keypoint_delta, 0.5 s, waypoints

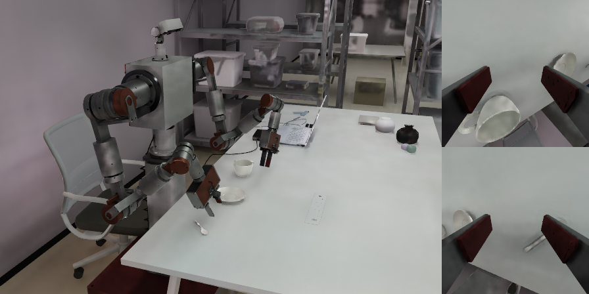R -24 795 1490, 35 90 26, -42 40 -82, 63. L 216 795 1934, -21 91 -35, -45 -41 -79, 63. Camera 889, 0 34 94, 100 0 0

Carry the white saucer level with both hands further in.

R491540647512451536520476590 L423546435458447483446471431
